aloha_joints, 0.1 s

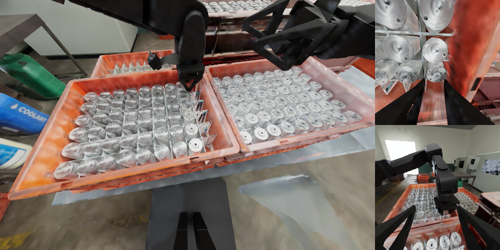R joints -97 61 101 -108 -86 42 -8, 467 -103 358, 2 100 0, 100 -2 2, 84. L joints 110 -17 -116 102 -79 0 68, 518 22 201, 9 2 -100, 98 19 10, 37. Torso joints 80. Base. Camera 218 25 444, 50 0 -87, 0 -100 0
[1.928, -0.293, -2.019, 1.775, -1.384, -0.003, 1.189, 0.37, -1.697, 1.070, 1.758, -1.893, -1.493, 0.729, -0.137, 0.84, 0.080, 0.000, 0.000, 0.000]

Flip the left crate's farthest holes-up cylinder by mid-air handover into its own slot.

[1.909, -0.326, -2.010, 1.783, -1.396, 0.000, 1.196, 0.39, -1.693, 1.070, 1.759, -1.893, -1.493, 0.730, -0.137, 0.84, 0.080, 0.000, 0.000, -0.001]
